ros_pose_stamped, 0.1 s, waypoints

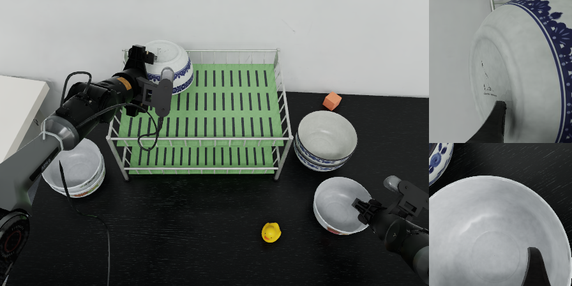R 272 -384 95, 52 -16 -84, -53 -83 -17, 40. L 521 129 261, 77 -23 -59, -56 18 -81, 82. Camera -12 -17 859, 52 0 -85, 1 -100 1
right_pose: {position: {x: 0.2722, y: -0.3843, z: 0.0948}, orientation: {x: -0.913, y: 0.293, z: -0.285, w: 0.004}}
right_gripper: {position: 0.0398}
left_pose: {position: {x: 0.5206, y: 0.1293, z: 0.2608}, orientation: {x: -0.529, y: 0.717, z: -0.362, w: 0.273}}
left_gripper: {position: 0.0819}

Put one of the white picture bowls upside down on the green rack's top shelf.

right_pose: {position: {x: 0.2755, y: -0.3859, z: 0.0778}, orientation: {x: -0.911, y: 0.292, z: -0.290, w: 0.003}}
right_gripper: {position: 0.0299}
left_pose: {position: {x: 0.5226, y: 0.1282, z: 0.2478}, orientation: {x: -0.530, y: 0.717, z: -0.363, w: 0.270}}
left_gripper: {position: 0.0501}
